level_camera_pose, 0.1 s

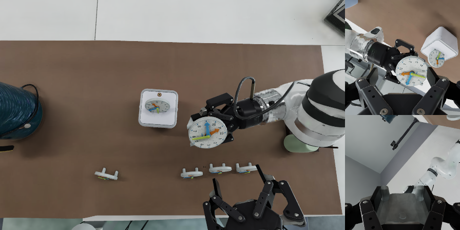R 66 423 22, -96 -1 -30, 22 64 -74, 69. L 134 347 -73, 5 75 66, -85 37 -37, 86. Camera 765, 1 99 14, 100 -1 0
R517606255404499470522564426069 L534587232505575566415537463086

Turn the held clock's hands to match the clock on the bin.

R517606255404499470522564426048 L533587232504575566416538462085
